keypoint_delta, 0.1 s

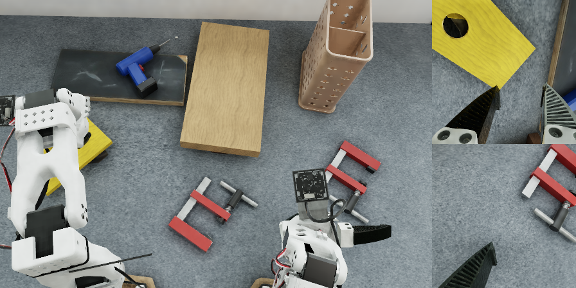R 172 502 120, 21 81 55, 96 -27 4, 110. L -178 472 249, -7 95 30, -2 -31 95, 34. Camera 560, 5 91 42, 100 -5 0

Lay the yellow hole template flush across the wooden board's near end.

L484495482488511477513501488
